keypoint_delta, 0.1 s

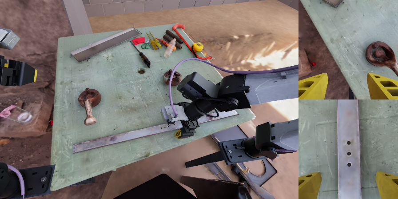R 121 458 175, -46 88 -13, -24 2 97, 69. L -352 286 259, 12 81 58, 98 0 -21, 50. Camera 481, 5 85 53, 100 -6 0

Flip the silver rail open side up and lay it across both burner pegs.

R502510500498500497497498506 L500500500495500501504500499
